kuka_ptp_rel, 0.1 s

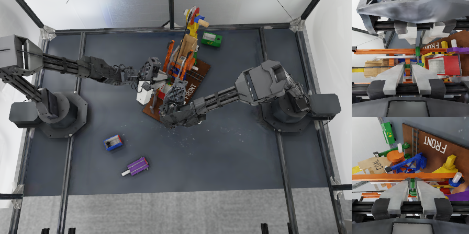R joints 9 37 -11 -49 93 -133, 70 -17 118, 79 -21 -57, -50 31 -81, 9. L joints 14 2 44 8 -20 61, 105 21 141, 17 -87 -46, -49 32 -81, 9. Camera -319 -13 968, 30 1 -95, -2 -100 -1

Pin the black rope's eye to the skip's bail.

R: PTP_REL {A1 -0.06, A2 0.14, A3 -0.27, A4 -0.04, A5 0.04, A6 -0.13}
R: GRIP(0.0)
L: GRIP(0.0)
